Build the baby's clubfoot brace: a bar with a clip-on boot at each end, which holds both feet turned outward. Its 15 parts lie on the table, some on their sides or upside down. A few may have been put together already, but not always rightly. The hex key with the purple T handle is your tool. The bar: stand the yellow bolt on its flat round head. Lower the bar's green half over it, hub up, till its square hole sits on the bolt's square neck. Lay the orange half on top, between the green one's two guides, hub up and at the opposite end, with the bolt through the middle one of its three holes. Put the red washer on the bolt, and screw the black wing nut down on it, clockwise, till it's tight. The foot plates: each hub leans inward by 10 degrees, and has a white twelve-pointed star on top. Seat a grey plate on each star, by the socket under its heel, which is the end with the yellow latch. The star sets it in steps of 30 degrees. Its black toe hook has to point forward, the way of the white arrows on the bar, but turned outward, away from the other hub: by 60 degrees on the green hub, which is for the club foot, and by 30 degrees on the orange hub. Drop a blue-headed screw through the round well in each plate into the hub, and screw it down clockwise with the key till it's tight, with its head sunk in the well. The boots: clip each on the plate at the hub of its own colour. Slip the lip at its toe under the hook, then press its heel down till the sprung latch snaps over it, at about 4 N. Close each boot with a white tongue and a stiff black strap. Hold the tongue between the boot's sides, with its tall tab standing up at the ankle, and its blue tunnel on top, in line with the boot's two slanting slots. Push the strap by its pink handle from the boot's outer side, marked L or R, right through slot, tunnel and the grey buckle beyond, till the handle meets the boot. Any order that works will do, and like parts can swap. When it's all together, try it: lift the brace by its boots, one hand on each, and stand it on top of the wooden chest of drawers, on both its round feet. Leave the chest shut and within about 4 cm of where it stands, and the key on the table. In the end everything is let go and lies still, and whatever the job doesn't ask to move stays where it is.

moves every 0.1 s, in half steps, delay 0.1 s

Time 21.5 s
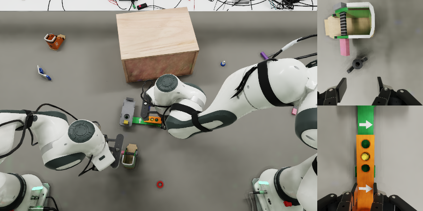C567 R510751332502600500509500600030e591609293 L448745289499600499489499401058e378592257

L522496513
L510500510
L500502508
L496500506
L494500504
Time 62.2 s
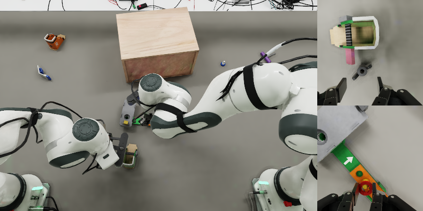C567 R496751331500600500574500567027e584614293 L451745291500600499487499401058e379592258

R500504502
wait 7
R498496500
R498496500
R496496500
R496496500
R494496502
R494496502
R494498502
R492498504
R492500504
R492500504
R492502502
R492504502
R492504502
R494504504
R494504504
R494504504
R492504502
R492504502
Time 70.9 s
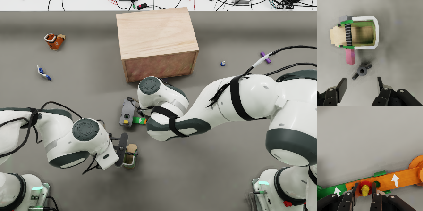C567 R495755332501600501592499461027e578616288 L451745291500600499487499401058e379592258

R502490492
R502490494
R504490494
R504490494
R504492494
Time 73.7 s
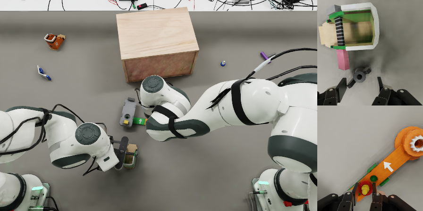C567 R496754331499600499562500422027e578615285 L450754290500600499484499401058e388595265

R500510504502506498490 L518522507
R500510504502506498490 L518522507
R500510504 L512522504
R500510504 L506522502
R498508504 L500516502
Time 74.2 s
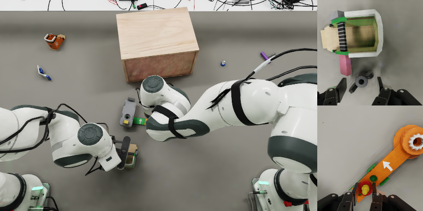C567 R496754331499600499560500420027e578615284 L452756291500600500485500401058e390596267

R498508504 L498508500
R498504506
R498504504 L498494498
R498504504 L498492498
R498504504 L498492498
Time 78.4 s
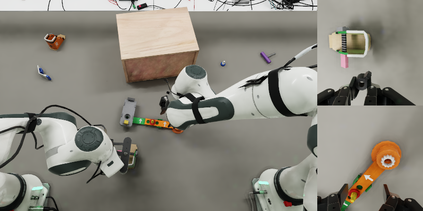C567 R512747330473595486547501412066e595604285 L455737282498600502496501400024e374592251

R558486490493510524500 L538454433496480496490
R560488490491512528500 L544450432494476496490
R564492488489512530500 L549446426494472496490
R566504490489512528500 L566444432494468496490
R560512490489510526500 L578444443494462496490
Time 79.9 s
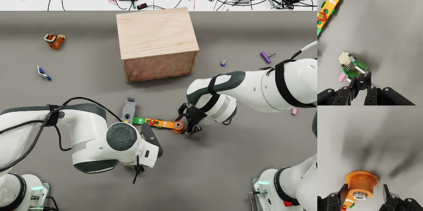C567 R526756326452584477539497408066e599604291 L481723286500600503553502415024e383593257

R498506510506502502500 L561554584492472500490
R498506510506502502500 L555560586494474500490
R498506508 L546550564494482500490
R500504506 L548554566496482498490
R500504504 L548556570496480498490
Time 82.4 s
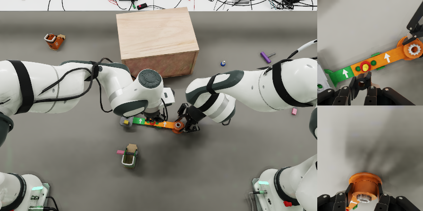C567 R525757327450584480538500407047e598605292 L494741331500600500587500452023e405609286

L518538511
L516536509
L514530504
L510520500
L506508498
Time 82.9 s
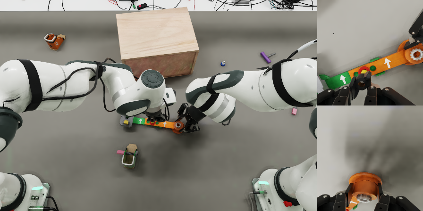C567 R525757327450584480538500407047e598605292 L496746332500600499587500451023e407611288

hold
L498492498
L494490500
L492492500
L492492500
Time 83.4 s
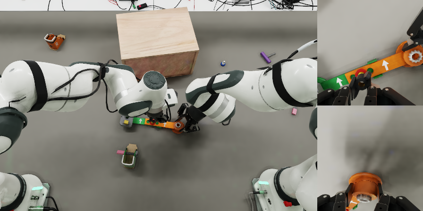C567 R526757327450584480538500407047e598605292 L497746332500600500587500451023e408612289

L492492498
L492492498
L492494496
L492496496
L492500496
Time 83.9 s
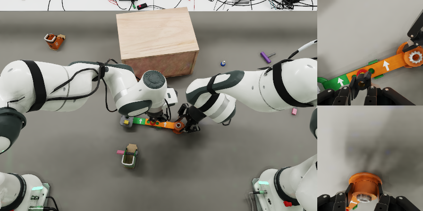C567 R526757327451584480538500407047e599605292 L497745332500600500587500451023e408612289

L492502496
L496502498
hold
hold
hold
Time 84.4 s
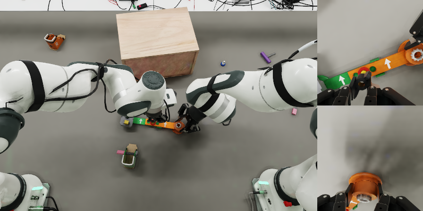C567 R526757327451584480538500407047e599605292 L496745332499600500587501451023e408612288

L502504502
L502508502498498498490
L502510502
L502514500
L504514500
L506516500
L508516500
L508518502
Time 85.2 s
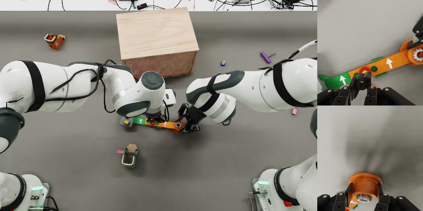C567 R526756327450584480538500407047e599605292 L495746332499600500587501451023e408612288

L508516502
L510516502
L510514502
L510514502
L510514502
L510514502
L510514500
L508512500
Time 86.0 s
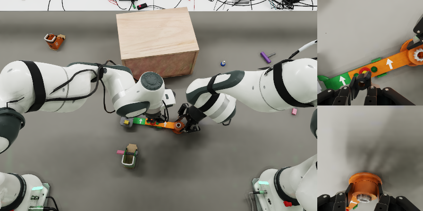C567 R526756327450584480538500407047e599605292 L495747332500600500587500451023e408612289

L508508502
L506504502
L506500502
L506498502
L504496500
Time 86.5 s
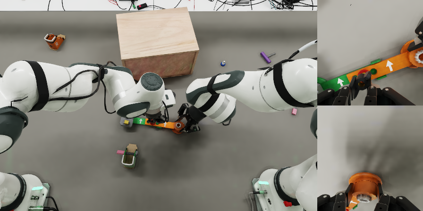C567 R526756327450584480538500407047e599605292 L496749332500600500588500452023e409613289

L504496500
L502498498
hold
hold
hold
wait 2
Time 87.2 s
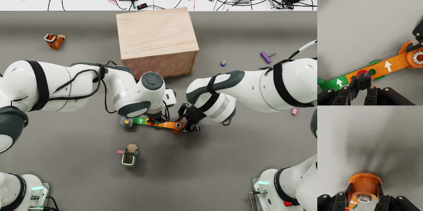C567 R526756327450584480538500407047e599605292 L496748332500600499588499452023e409613290

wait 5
L500506498
L500512498
L500512498500460500490
L500510500500420500490
L502506500502390500490
L500506502502378500490
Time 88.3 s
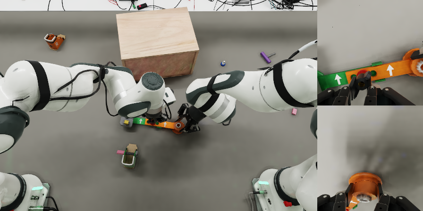C567 R526756327450584480538500407047e599605292 L496749332500600498598500482023e410613289

L500504502504374500490
L500504502504372500490
L500502502504370500490
L500500502504370500490
L500498502504370498490
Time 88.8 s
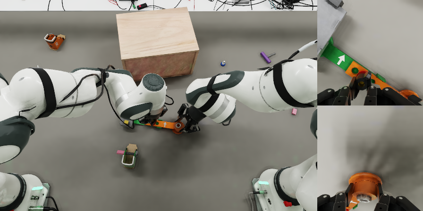C567 R526756326450584480538500408047e599605292 L496751331499600499578501562023e413614285

L500498502504370498490
L500498502504370498490
L498500502504368498490
L498500502504408498490
L498500502504448498490
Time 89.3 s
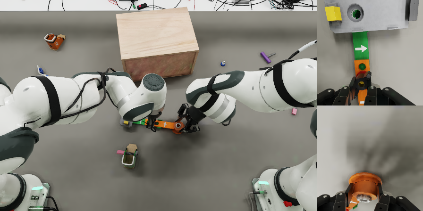C567 R526756326450584480538500408047e599605292 L496750332499600499508501600023e415614281

L500500502502478498490
L500500502502490498490
L500500502502494498490
hold
hold
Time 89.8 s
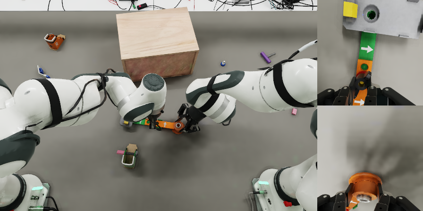C567 R526756327450584480538500408047e599605292 L496750332499600499499501600023e416614280

hold
hold
hold
hold
hold
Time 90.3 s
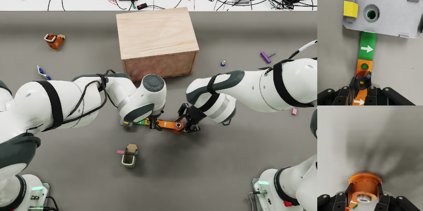C567 R526756327450584480538500407047e599605292 L496750332500600500498500600023e416614279

L496502500
L496504500
L496504500500546500490
L496504500500592500490
L496504500500628500490
L496504500500644500490
L496504500502650502490
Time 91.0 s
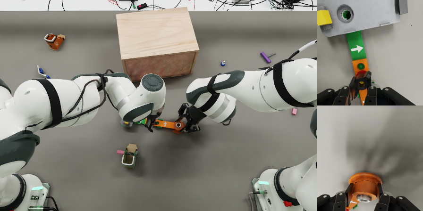C567 R526756327450584480538500407047e599605292 L497750332501600499549500587023e415614281

L496504500502654502490
L496504500504654500490
L496504500502656500490
L496504500502656500490
L498504500502654502490
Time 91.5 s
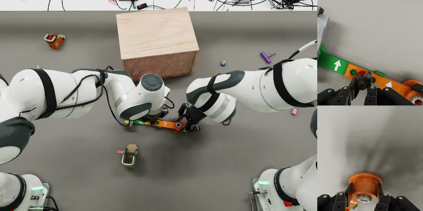C567 R526756327450584480538500407047e599605292 L496751332501600499600499507023e412614287

L498506502504654502490
L500506504504654502490
L500506504502656502490
L500506504502656502490
L502504502500654502490
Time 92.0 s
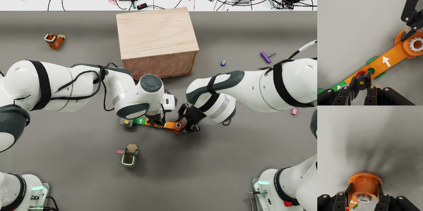C567 R526756327450584479538500407047e599605292 L496751332502600499560498420023e408614292

L502504502502654504490
L502504502502654504490
L502504502502654504490
L502504502500654504490
R500502504 L504504504500654504490
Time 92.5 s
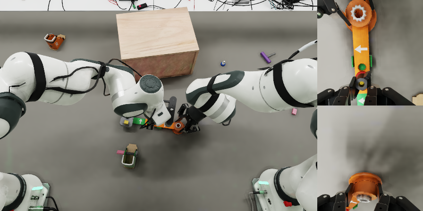C567 R526756326450584479538500408047e599605292 L496751331501600500465500406023e404615298

R502502506 L504504504500654504490
R502502506 L504506506500654504490
R502502506 L504504506500652504490
R502502506 L504504504500652504490
R502502506 L504504506500652504490
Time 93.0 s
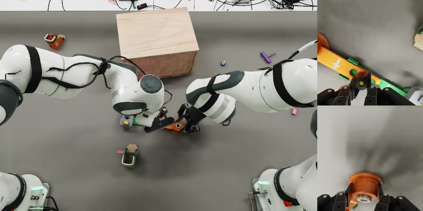C567 R525756326450584479538500408047e599605292 L496751331501600500402501479023e400618304

R502502506 L502504504500652504490
R502500506 L502504504500652502490
R502500506 L502504506500652502490
R500500506 L502504506500606502490
R500500506 L502504506500560502490
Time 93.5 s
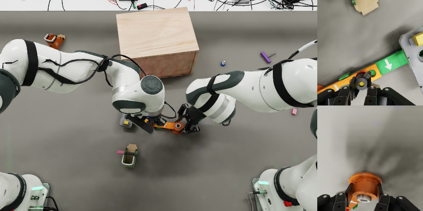C567 R526756326450584479538500408047e599605292 L496752331501600500426500567023e397621309

R500500506 L502504506500528504490
R500500506 L500504504500516504490
R500500504 L500502504500510504490
R500498504 L500502504500508504490
R500498504 L502502504
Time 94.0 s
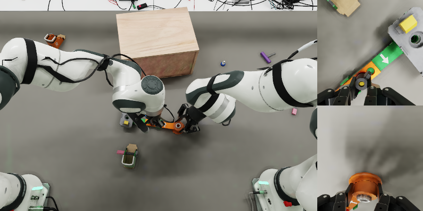C567 R526757326450584479538500408047e599605292 L496752331500600501434499575023e396623311

R500498504 L500504504
R500498504 L500502504
L500502502
hold
hold
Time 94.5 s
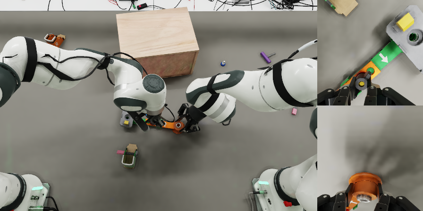C567 R526757327450584479538500407047e599605292 L496752332499600500435500576023e395625313

hold
L500502500
L500500500
L500500500500500500540
L500500500500500500540
L500500500500500500540
R498500494 L502496502502498498540
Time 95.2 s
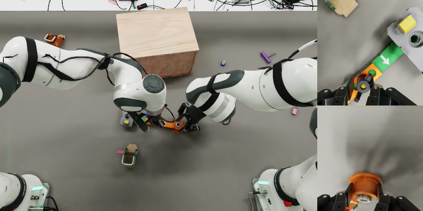C567 R526756329450585481537501407047e599605292 L496753331499600499435500576044e395625314

R499502482 L506488510504498498536
R499504476 L505480516506498498523
R499504476 L505480516506498498510
R499504478 L504482514
R499502480 L500486510
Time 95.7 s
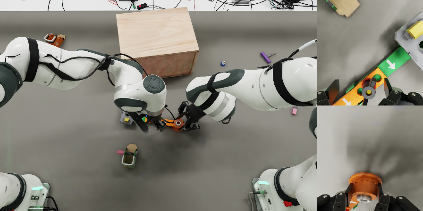C567 R525756329450585481537501407047e599605292 L496753331499600498434501575080e395626314

R501502484 L498488506
R502502488 L496494502
R504502490 L496498500
R504500494 L494502496
L492506496
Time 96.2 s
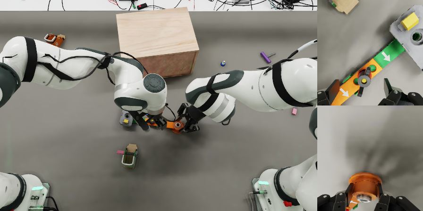C567 R525757327450584480538500407047e598605292 L497751332500600500435499576080e395625313

L494506498
L496504502
L500500502500456500500
L502500502500412498500
L502498498500380500500
